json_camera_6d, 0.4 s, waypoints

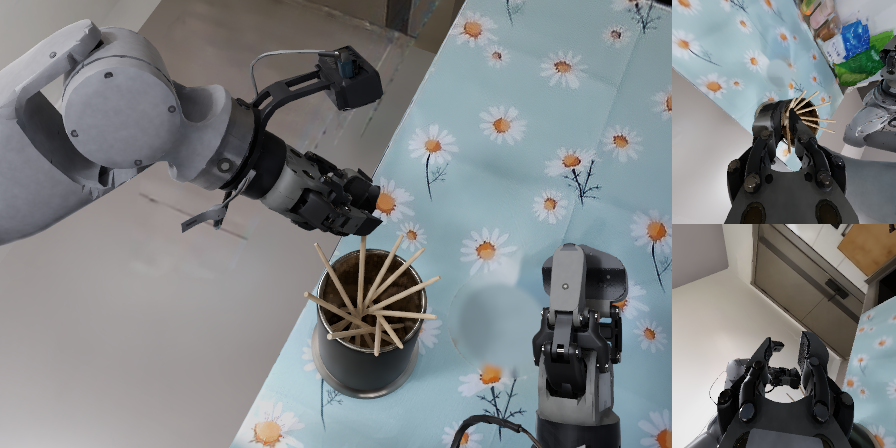R 174 24 478, 1 -100 4, 55 4 83, 37. L 27 -4 614, 75 36 56, 33 52 -79, 5. Camera 757, 0 -43 -90
{"right": {"position": [0.174, 0.024, 0.478], "rotation": [0.834, -0.012, -0.551, 0.551, 0.042, 0.834], "gripper": 0.037}, "left": {"position": [0.027, -0.004, 0.614], "rotation": [0.575, -0.771, -0.273, 0.329, 0.523, -0.786], "gripper": 0.005}}

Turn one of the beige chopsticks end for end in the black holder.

{"right": {"position": [0.174, 0.024, 0.478], "rotation": [0.835, -0.012, -0.551, 0.551, 0.041, 0.834], "gripper": 0.036}, "left": {"position": [0.023, -0.072, 0.558], "rotation": [0.549, -0.784, -0.289, 0.345, 0.528, -0.776], "gripper": 0.000}}
